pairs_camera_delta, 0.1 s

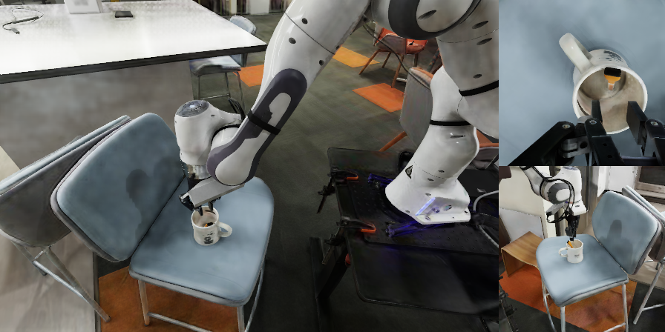R -134 131 737, -4 74 67, -85 33 -41, 31. Camera 750, 4 -74 -68

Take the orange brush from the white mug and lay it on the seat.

position x=-5 y=+22 z=+18 rotation rx=+0.0 ry=+0.5 rz=+0.6 grip=-1
